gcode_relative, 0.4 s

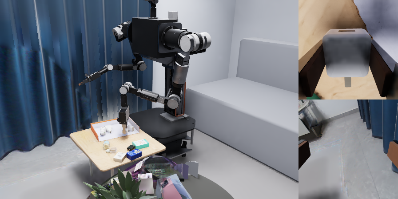R 476 -471 249, 93 0 -36, -12 -95 -30, 74. L 409 151 60, 0 0 -100, -64 -77 0, 35. Base. Camera 1202 1638 898, -52 -78 -34, -83 56 0

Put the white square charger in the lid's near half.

T2 G91 G1 X-26.4 Y-78.7 Z-10.1 A-0.1 B0.5 C18.1 S30.3
